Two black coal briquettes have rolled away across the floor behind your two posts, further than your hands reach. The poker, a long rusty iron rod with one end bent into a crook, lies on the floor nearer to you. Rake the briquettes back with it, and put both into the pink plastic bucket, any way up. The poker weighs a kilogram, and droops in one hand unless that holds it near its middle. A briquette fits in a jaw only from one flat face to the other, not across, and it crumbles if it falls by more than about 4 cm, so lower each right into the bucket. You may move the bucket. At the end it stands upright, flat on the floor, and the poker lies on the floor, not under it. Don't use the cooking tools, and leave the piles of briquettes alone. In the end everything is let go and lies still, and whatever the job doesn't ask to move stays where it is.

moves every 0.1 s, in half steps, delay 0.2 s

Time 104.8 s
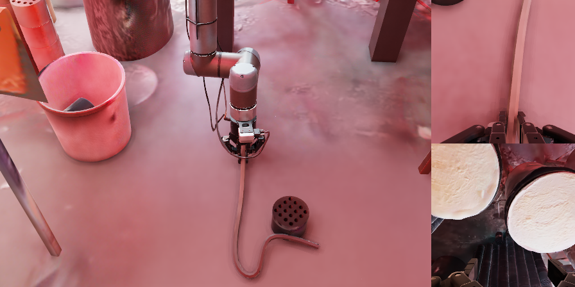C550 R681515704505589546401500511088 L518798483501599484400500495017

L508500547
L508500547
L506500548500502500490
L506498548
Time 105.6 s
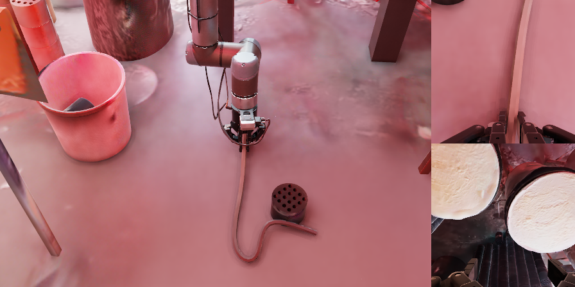C550 R681515704505589546401500511088 L519798494501599484400500496017

L508500545
L508500547
L507500550
L507500552
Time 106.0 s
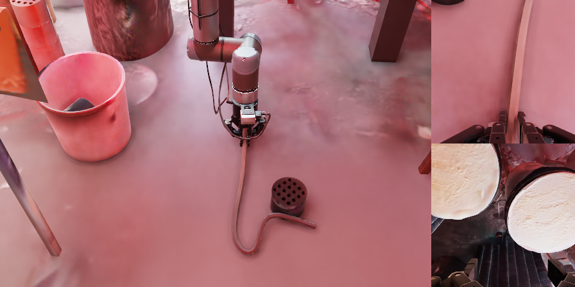C550 R681515704505589546401500511088 L519798499501599484400500496017

L507500550
L507502552
L507502552
L507502554
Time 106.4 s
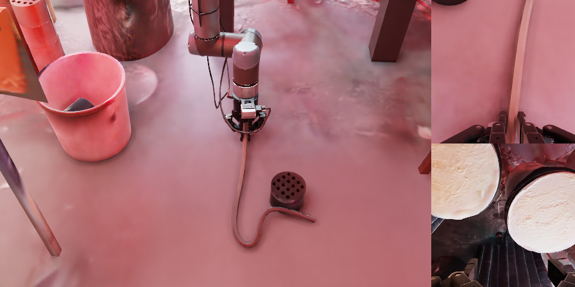C550 R681515704505589546401500511088 L520798505501599484400500496017

L509502553
L509502553500502498490
L509502553
L507502554
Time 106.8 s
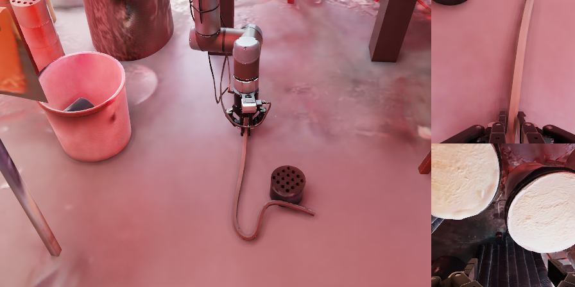C550 R681515704505589546401500511088 L521798511501599484400500496017

L507502554
L507502554
L507502554
L509502553
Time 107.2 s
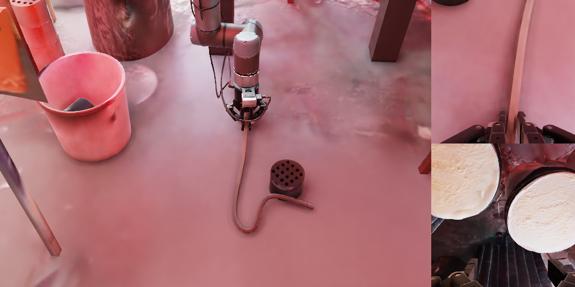C550 R681515704505589546401500511088 L521798516501599483400500497017

L509502551
L509502549
L508502545
L506502544
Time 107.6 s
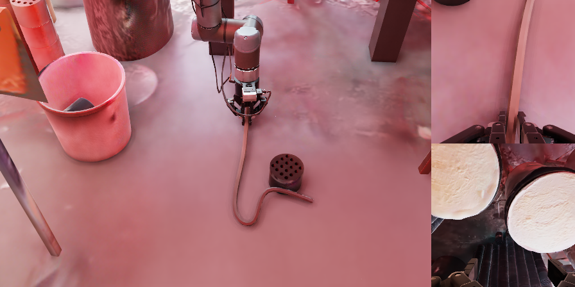C550 R681515704505589546401500511088 L522798522501599483400501497017

L505502542
L506502535
L505502532
L505502530
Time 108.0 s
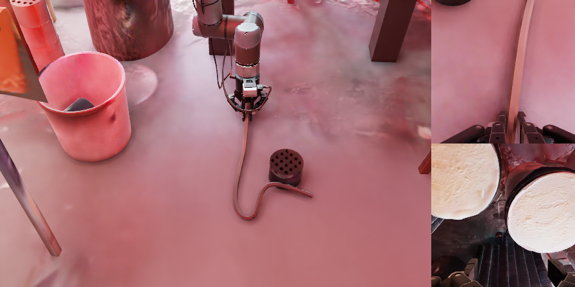C550 R681515704505589546401500511088 L523798526501599483400501497017

L505502528
L504502526
L504502524
L504502524
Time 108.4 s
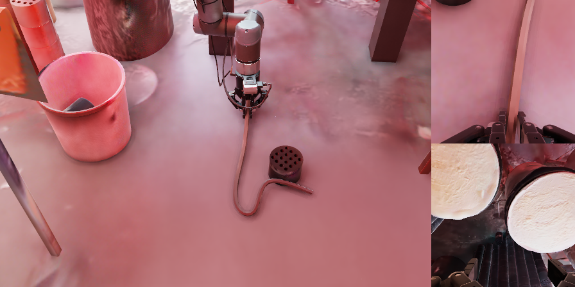C550 R681515704505589546401500511088 L523798530501599483400501497017

L504502522
L503502520
L503502520
L503502518
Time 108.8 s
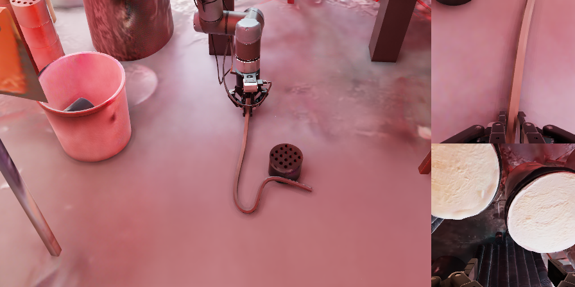C550 R681515704505589546401500511088 L523798531501599483400501497017

L503502518
L503502516
L503502516
L504502513
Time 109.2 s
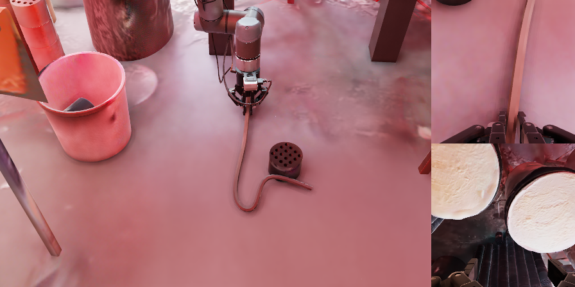C550 R681515704505589546401500511088 L523798533501599483400501497017

L504502513
L504502513
L505502515
L503500516
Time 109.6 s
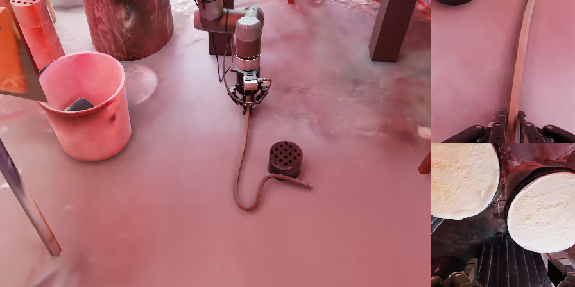C550 R681515704505589546401500511088 L523798534501599483400501497017

L503500516
L503500516
L504502511
L504502510
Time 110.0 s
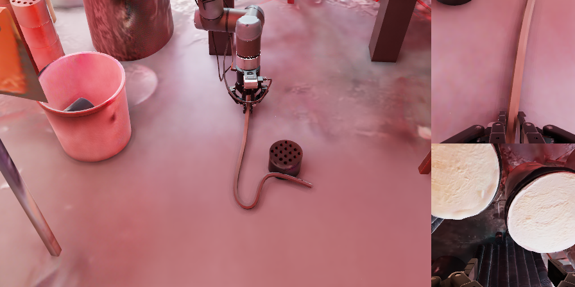C550 R681515704505589546401500511088 L524798535501599483400501497017

L503502508
L503502506
L503502506
L503502506
L503502506
L503502506
L503502506
L503502506
L503502506
L503502506
L503502506
L503502506
L503502506500500500540
L503500506500500500540
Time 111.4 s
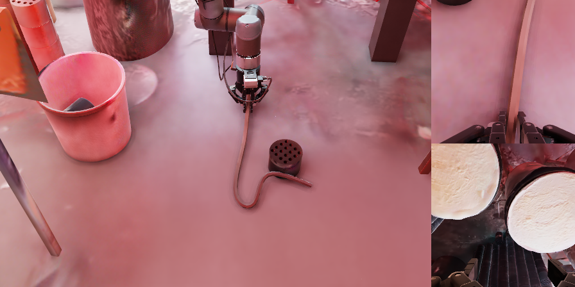C550 R681515704505589546401500511088 L524798536501599483400501497017

L503488506500500500540
L503476506502500500540
L502464502500500500540
L501456496500500500540
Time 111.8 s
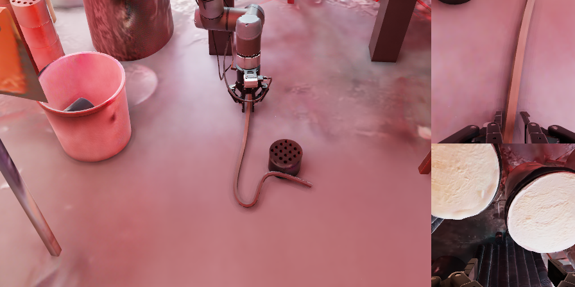C550 R681515704505589546401500511088 L524798537501599484400501497034

L501452496500500500534
L501450496500500500531
L501452496500500500522
L502464498500500500508
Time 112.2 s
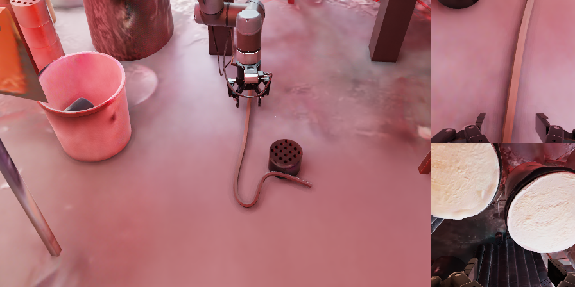C550 R681515704505589546401500511088 L524794537501599484400501497073

L502476498
L500486498
L499492496
L499496496
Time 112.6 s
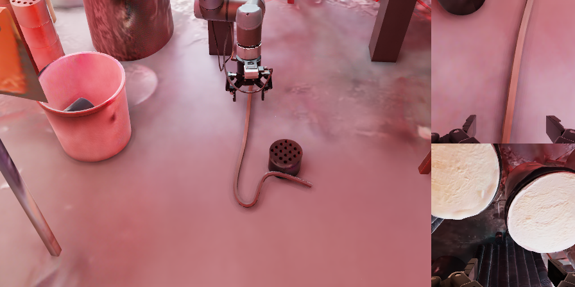C550 R681515704505589546401500511088 L524789537501599484400501497088

hold
hold
hold
hold
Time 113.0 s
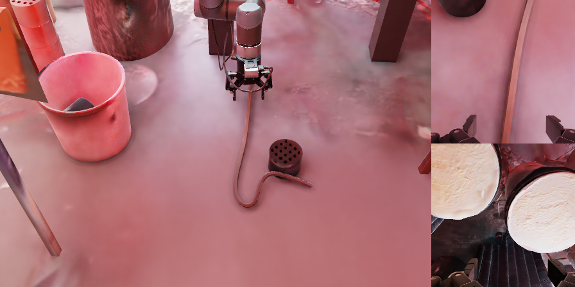C550 R681515704505589546401500511088 L524788537501599484400501497088

hold
hold
L501502504
L501502504
L501502506
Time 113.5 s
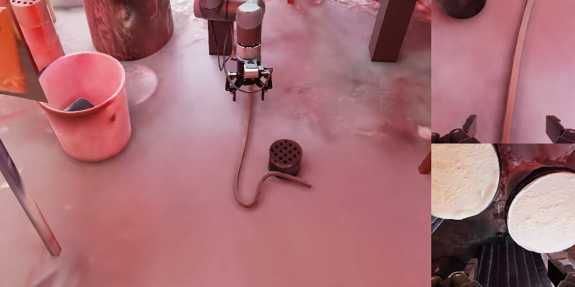C550 R681515704505589546401500511088 L524788536501599484400501497088

hold
L502500500
L501502492500494502500
L502504479500484502500
L502506465502472502500
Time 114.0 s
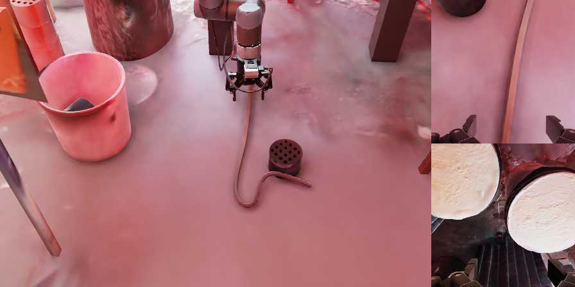C550 R681515704505589546401500511088 L524789537501599484400501497088

L503508449503462504500
L504508432503450504500
L504510418503440504500
L506508406503432504500
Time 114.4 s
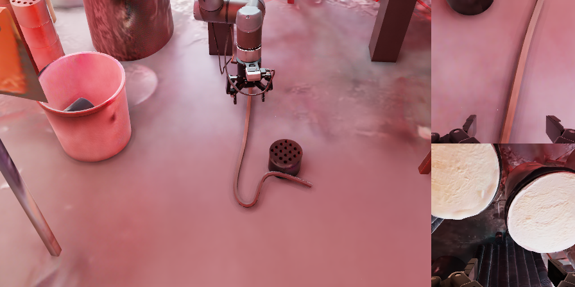C550 R681515704505589546401500511088 L524790534502599485401500488088

L506506395505424503500
L509504387505418503500
L510498381504412501500
L511494374502408502500
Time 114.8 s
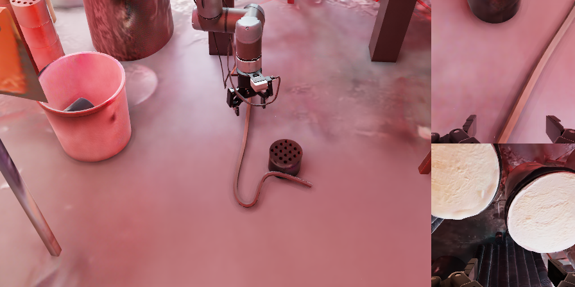C550 R681515704505589546401500511088 L525791524504599488408499461088

L512488372502404500500
L514482370502404500500
L516476369502404498500
L516470371500406498500
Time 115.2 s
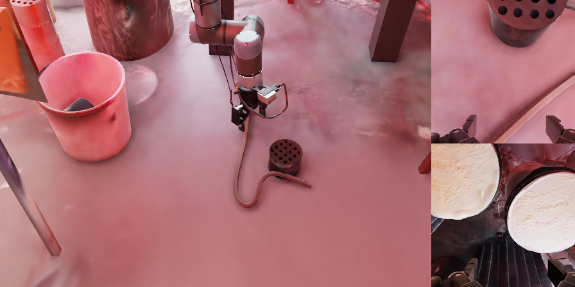C550 R681515704505589546401500511088 L526791510507599492428500430088

L517464377500410498500
L516460383499414496500
L516458392499420496500
L515458400499426496500
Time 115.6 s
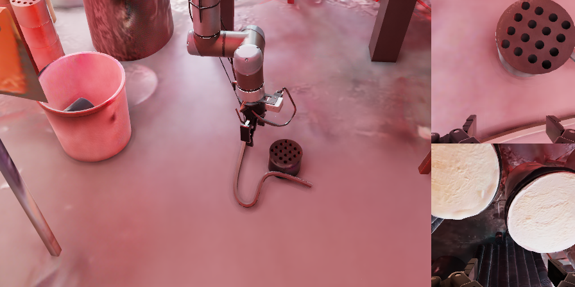C550 R681515704505589546401500511088 L528789496510599496461501408088

L515460410497434496500
L513464423497444496500
L511468437497456496500
L508474452497468496500
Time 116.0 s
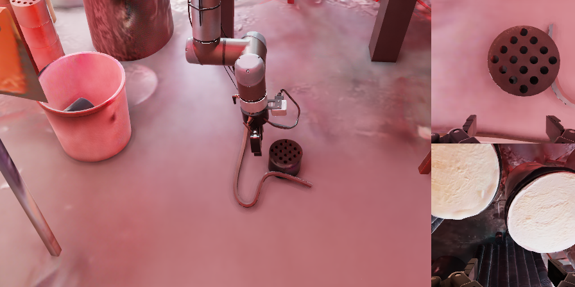C550 R681515704505589546401500511088 L530784485513599500491501400088

L504482467500480498500
L502486477500488498500
L502490486500494500500
L500492490
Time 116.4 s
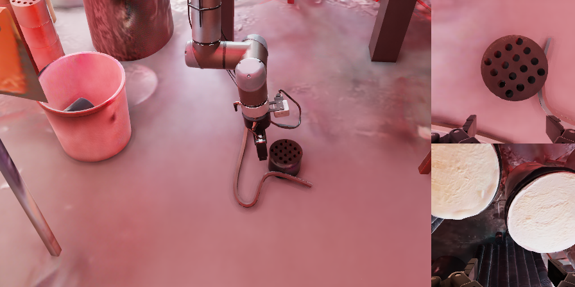C550 R681515704505589546401500511088 L531782479514599502506501400088

L501494492
L501494492
L501496492
L499496494
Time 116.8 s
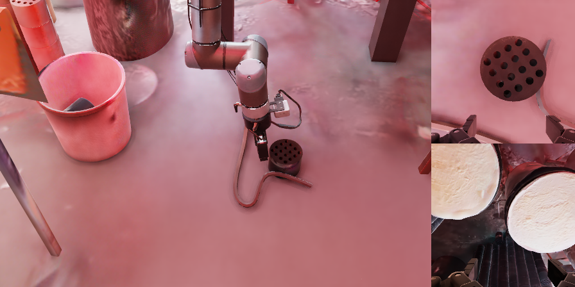C550 R681515704505589546401500511088 L531781479514599502508501400088

L499498496
hold
hold
hold
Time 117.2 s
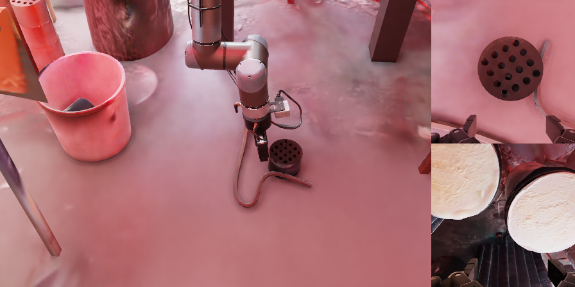C550 R681515704505589546401500511088 L531781478514599502508501400088

hold
L500514502500500500475
L502526502500500498475
L505538503500500498475
L505538507
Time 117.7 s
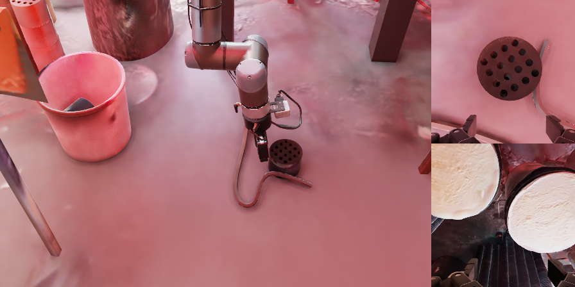C550 R681515704505589546401500511088 L531781477514599501508500400088

L505540507500500500489
L505542507
L505546507
L505540507
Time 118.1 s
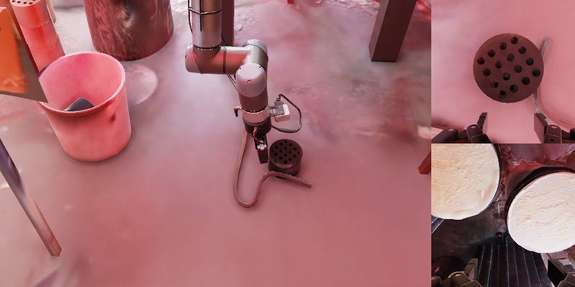C550 R681515704505589546401500511088 L532785477514599501508500400063

L516538507
L524534508
L524526508
L532518509
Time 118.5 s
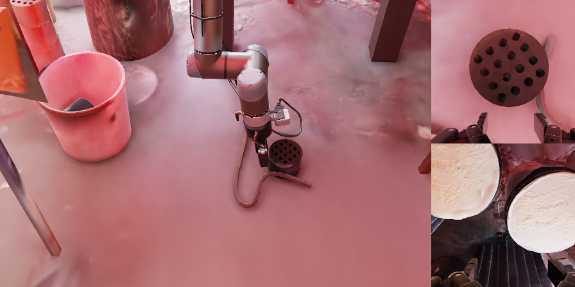C550 R681515704505589546401500511088 L532789477514599501508500400063

L536512510
L538500510
L539492512
L536482510
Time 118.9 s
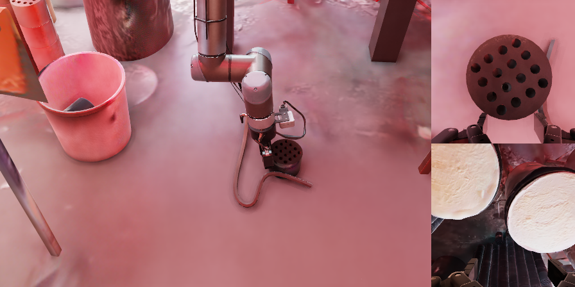C550 R681515704505589546401500511088 L536791477514599501508500400063

L536472508
L535466504
L535464504
L537464504
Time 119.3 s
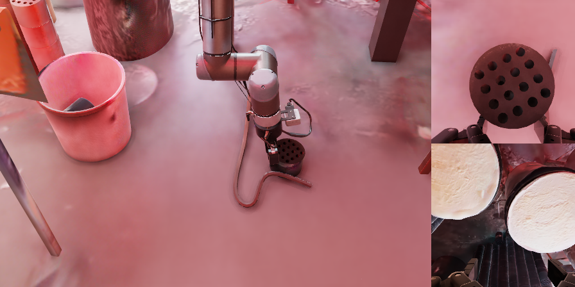C550 R681515704505589546401500511088 L540790478514599501508500400063

L537466504
L539468503
L541468505
L541472505
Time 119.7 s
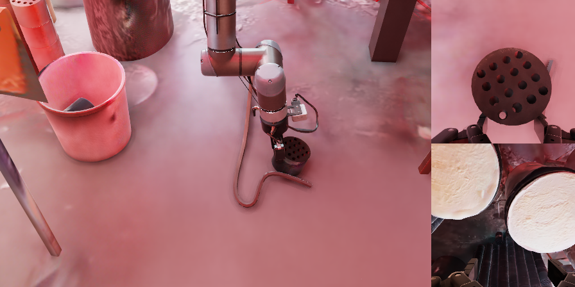C550 R681515704505589546401500511088 L544785479514599501508500400063

L543474505
L546476506
L546478506
L548482506
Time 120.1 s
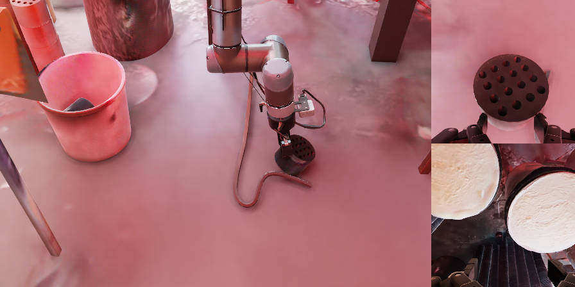C550 R681515704505589546401500511088 L548782479514599501508500400063

L548484506
L548488506
L550490506
L550492506
